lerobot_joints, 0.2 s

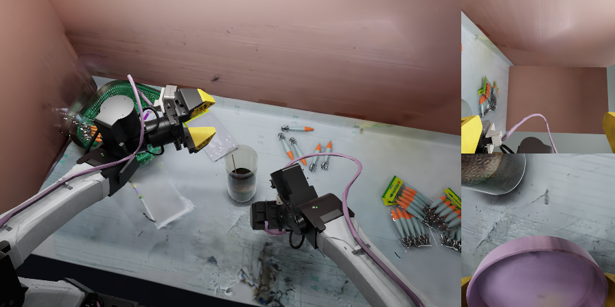R joints 35 94 69 -46 -2 21, 294 -95 103, 25 22 -94, 27 -95 -15, 88. L joints -14 88 61 24 42 -90, 412 91 307, 55 -83 -4, 5 -2 100, 94. Camera 59 -28 799, 49 10 -87, 20 -98 0
{"right_j1.pos": 34.8, "right_j2.pos": 93.5, "right_j3.pos": 69.0, "right_j4.pos": -45.9, "right_j5.pos": -2.4, "right_j6.pos": 20.7, "right_grip.pos": 93, "left_j1.pos": -13.9, "left_j2.pos": 88.1, "left_j3.pos": 60.8, "left_j4.pos": 24.1, "left_j5.pos": 42.3, "left_j6.pos": -89.6, "left_grip.pos": 100}

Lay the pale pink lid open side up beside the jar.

{"right_j1.pos": 35.6, "right_j2.pos": 103.6, "right_j3.pos": 75.9, "right_j4.pos": -55.7, "right_j5.pos": -0.1, "right_j6.pos": 29.6, "right_grip.pos": 49, "left_j1.pos": -13.9, "left_j2.pos": 88.1, "left_j3.pos": 60.8, "left_j4.pos": 24.1, "left_j5.pos": 42.3, "left_j6.pos": -89.6, "left_grip.pos": 100}
